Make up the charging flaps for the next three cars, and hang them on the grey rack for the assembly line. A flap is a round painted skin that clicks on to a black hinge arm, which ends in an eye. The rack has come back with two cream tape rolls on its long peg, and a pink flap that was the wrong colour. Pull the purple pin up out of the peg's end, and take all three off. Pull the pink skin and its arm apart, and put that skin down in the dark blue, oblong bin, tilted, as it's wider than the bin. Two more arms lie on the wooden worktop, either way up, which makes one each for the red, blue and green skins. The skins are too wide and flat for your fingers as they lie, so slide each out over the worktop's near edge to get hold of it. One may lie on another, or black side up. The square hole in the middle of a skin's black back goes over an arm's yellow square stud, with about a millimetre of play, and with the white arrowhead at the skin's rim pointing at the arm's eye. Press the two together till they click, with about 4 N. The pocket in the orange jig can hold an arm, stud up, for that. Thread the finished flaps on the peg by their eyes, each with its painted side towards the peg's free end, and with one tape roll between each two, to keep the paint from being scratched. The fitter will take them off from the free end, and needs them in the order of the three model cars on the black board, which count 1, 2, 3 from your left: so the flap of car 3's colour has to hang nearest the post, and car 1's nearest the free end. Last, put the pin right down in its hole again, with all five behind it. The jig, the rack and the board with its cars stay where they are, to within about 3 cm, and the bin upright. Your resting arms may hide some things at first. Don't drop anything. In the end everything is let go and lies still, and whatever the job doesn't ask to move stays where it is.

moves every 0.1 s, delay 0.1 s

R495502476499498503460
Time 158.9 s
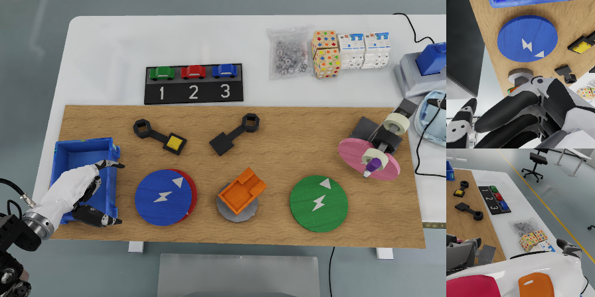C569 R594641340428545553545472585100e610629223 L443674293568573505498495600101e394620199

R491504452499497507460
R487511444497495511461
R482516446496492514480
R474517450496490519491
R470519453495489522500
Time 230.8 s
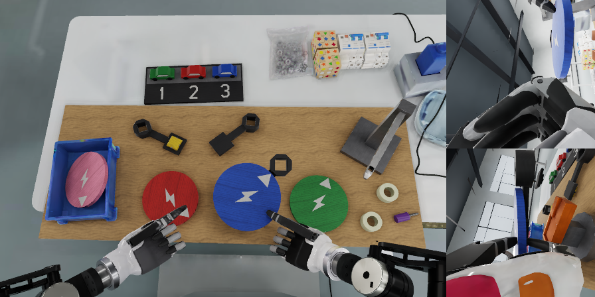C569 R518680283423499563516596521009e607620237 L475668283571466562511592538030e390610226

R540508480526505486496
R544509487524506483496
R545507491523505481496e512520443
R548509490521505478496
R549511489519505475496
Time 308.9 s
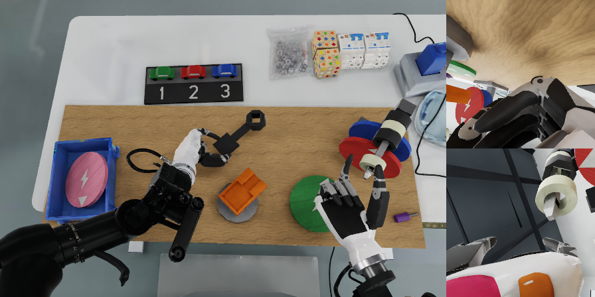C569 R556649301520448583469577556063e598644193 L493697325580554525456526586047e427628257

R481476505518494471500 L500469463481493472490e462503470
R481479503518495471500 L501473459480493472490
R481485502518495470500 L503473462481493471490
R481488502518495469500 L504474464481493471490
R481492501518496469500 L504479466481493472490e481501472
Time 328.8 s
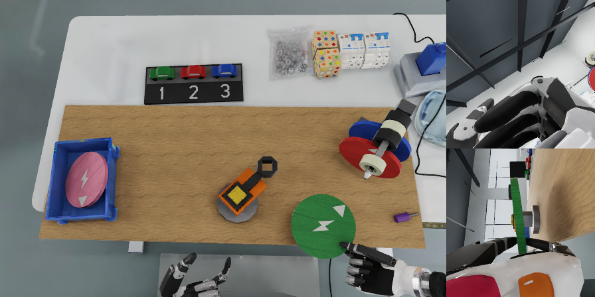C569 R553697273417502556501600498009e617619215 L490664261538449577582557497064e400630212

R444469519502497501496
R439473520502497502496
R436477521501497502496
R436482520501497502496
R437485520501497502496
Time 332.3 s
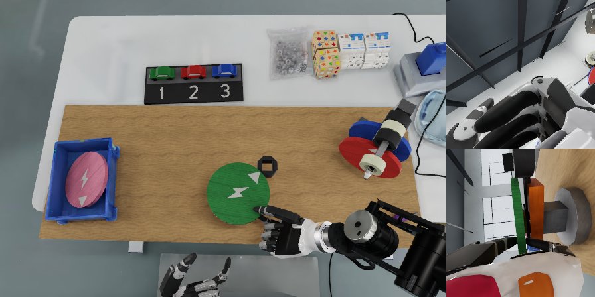C569 R510691288415506553500599488009e600628240 L490664261538449577582557497064e400630212

R499505498e498496506
R501506498
R501507498
R501505498
R501503498
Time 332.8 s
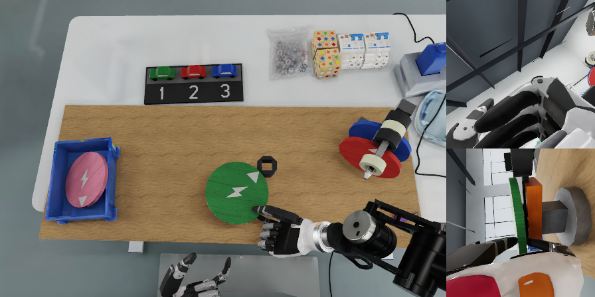C569 R509691288415505553499599489009e599627242 L490664261538449577582557497064e400630212

R501503497
R501503498
R501503498
R501503498
R501503498
R501503498
R500502499
hold
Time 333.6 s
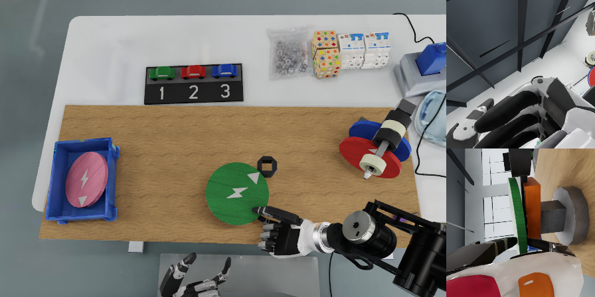C569 R509692288415506552499599489009e599627242 L490664261538449577582557497064e400630212

hold
R500498501
R499498501
R499494501
R499490502
R499491503
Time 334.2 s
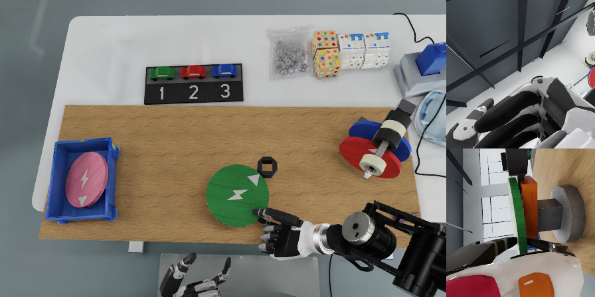C569 R510692287415507552500599488009e599627242 L490664261538449577582557497064e400630212

R499495503
R499497501
R499497501
R500498502
R500498502
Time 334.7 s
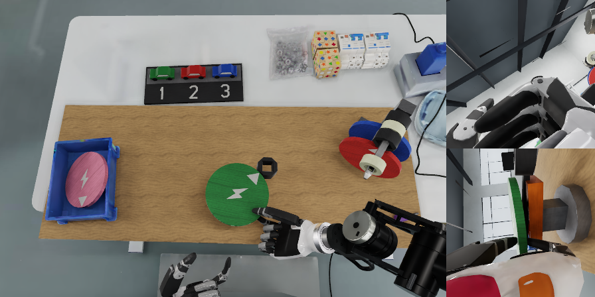C569 R509691287415507552500599488009e599626242 L490664261538449577582557497064e400630212

R500498501
hold
hold
hold
hold
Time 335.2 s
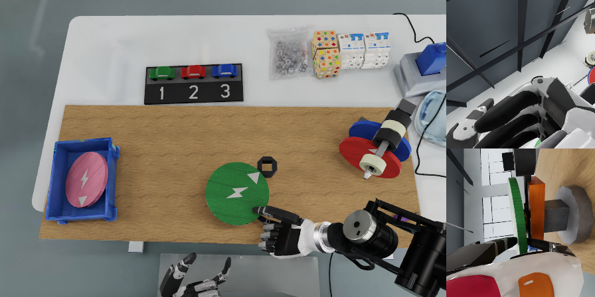C569 R510690288415506552500599488009e599626242 L490664261538449577582557497064e400630212

R500498500498500496496
R500496499495499492496
R499497500497499495496
R498499501
R499503499e498491508
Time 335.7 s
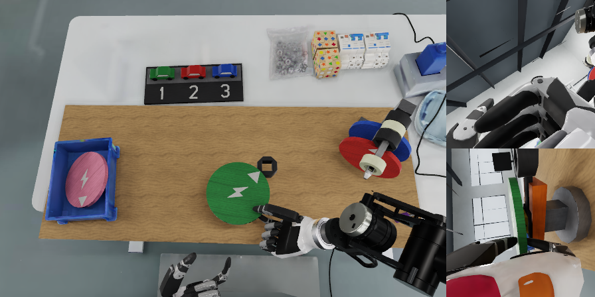C569 R510689288416514552507598484009e599624244 L490664261538449577582557497064e400630212

R499504499e497490509
R501502501
hold
hold
hold
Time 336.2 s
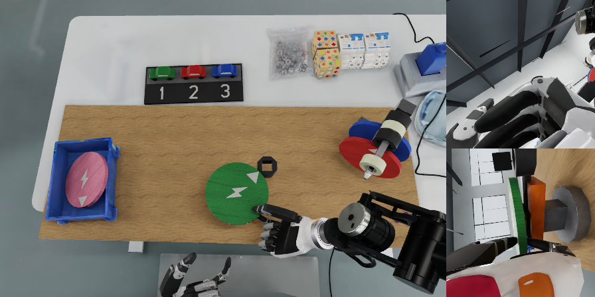C569 R509690288415514552507598484009e598621247 L490664261538449577582557497064e400630212

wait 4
R500501500
R500502500
R500503500
R500504499e497495505
R500505498e497494506
R501506499
R501506498
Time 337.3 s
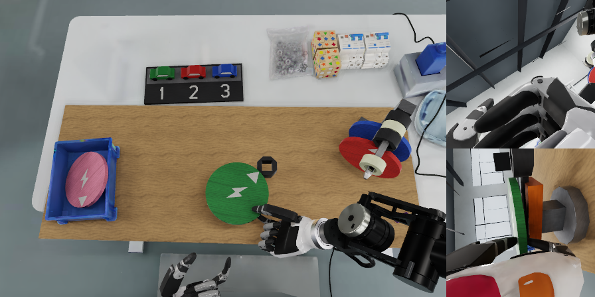C569 R509691288415513552506599484009e597620248 L490664261538449577582557497064e400630212

R501508498
R501506497
R502505496
R502504495e498495504
R502504496e498495504
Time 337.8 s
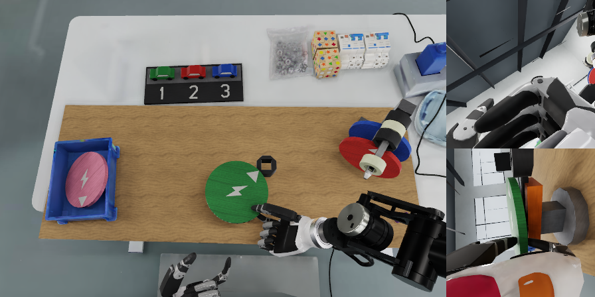C569 R509691288416513552505599485009e597620248 L490664261538449577582557497064e400630212

R502504498
R501504498
R501504498
R501504498
R501504498
R501504498
R501504498
R501504497
R501504497
R501504498
R501504498
R501494497
R501484497
R513481498
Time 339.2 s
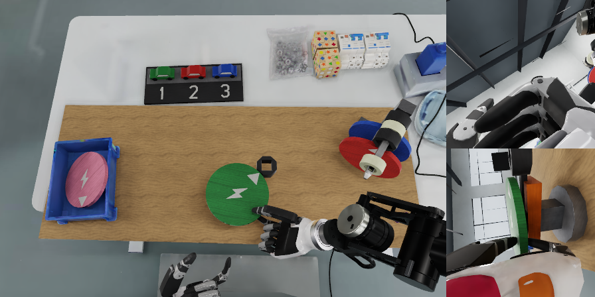C569 R509690287415515551507598483009e598617249 L490664261538449577582557497065e400630212

R525483499
R542490497e525476485
R552494494e528475480
R559496494
R558496494
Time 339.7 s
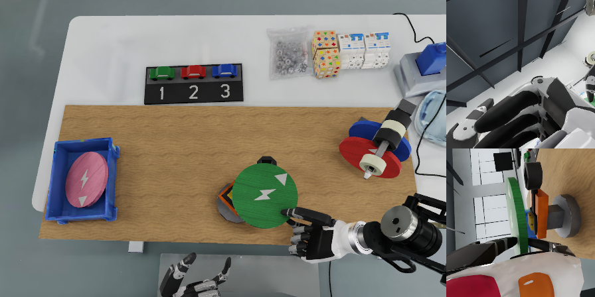C569 R526683285415514551506599484009e608608243 L490664261538449577582557497065e400630212

R536498496
R514501499
hold
hold
hold
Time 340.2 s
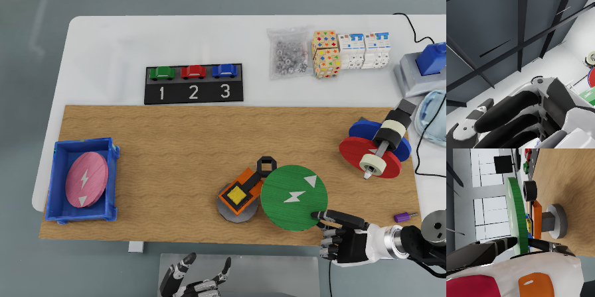C569 R538683284416514552507598484009e612604238 L490664261538449577582557497065e400630212

R474502502499499498496
R448504505499498497496
R430501507500496498496
R432503506499497498496
R452508504
R471514501500498500496
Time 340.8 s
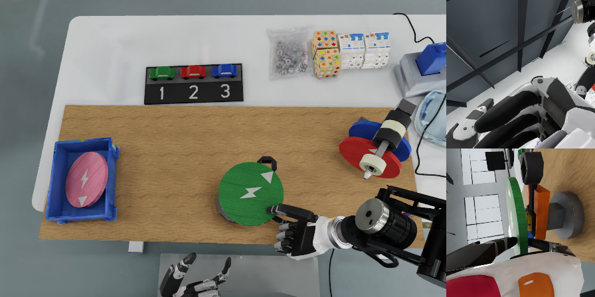C569 R514686287415520550512598482009e601611249 L490664261538449577582557497065e400630212

R489513501
R496508499e492497507
R500505500e494492507
R500503502
R499501501
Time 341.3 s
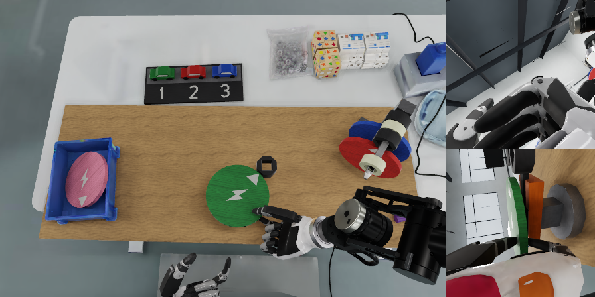C569 R510690287415520549513598482009e595613253 L490664261538449577582557497065e400630212

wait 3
R499501500
R498501500501501500496
R499502501
R499502499
Re496494505
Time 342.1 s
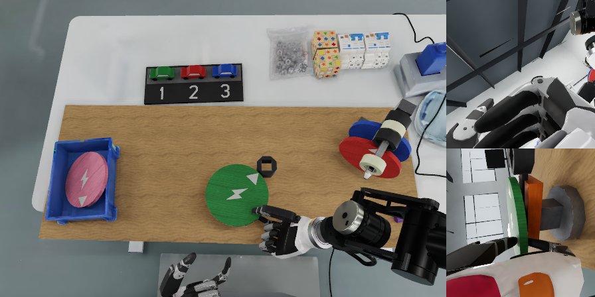C569 R509691287415520550513598483009e594613253 L490664261538449577582557497065e400630212

R500502500e495493506
hold
hold
hold
hold
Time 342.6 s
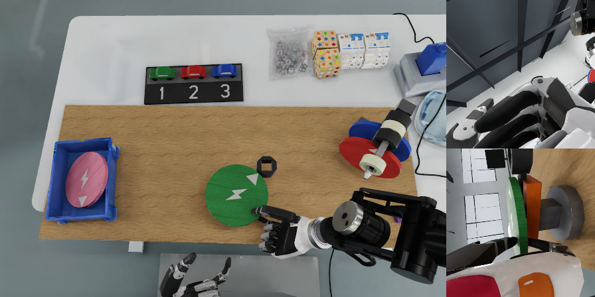C569 R509691287415519550513598483009e593612254 L490664261538449577582557497065e400630212

R500502500
R500503500
R500504500
R500504500
R500502499
R500501499
